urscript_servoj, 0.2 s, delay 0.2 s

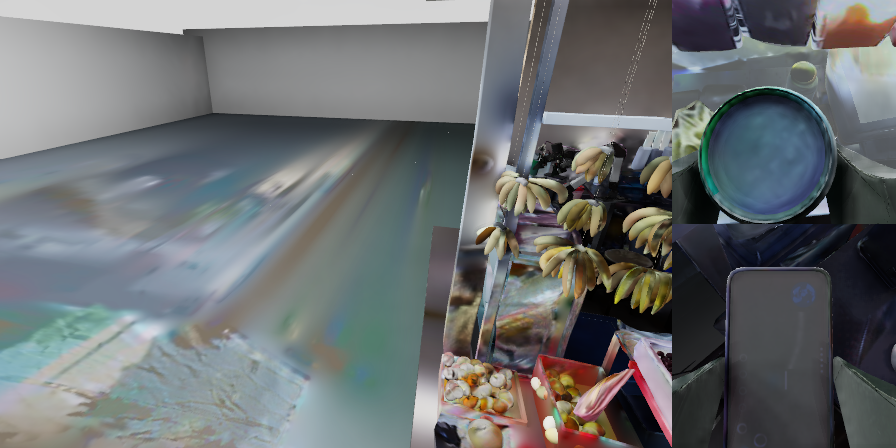R joints 50 94 64 -10 26 15, 332 75 404, 77 24 -59, 35 -93 8, 79. L joints 57 46 51 -27 -1 0, 158 451 538, 50 78 -37, 84 -55 -1, 63. Camera -2254 2560 1298, 89 -19 -41, -21 -98 0
servoj([0.8642, 1.6433, 1.1105, -0.1778, 0.4506, 0.2553]) # right
rq_move(23) # right
servoj([0.9862, 0.7945, 0.8938, -0.4776, -0.0131, 0.0057]) # left
rq_move(71) # left

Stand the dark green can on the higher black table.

servoj([0.7725, 1.4485, 1.0081, -0.1435, 0.4955, 0.2993]) # right
rq_move(61) # right
servoj([0.7267, 0.8124, 0.8479, -0.4938, -0.1311, -0.0477]) # left
rq_move(191) # left
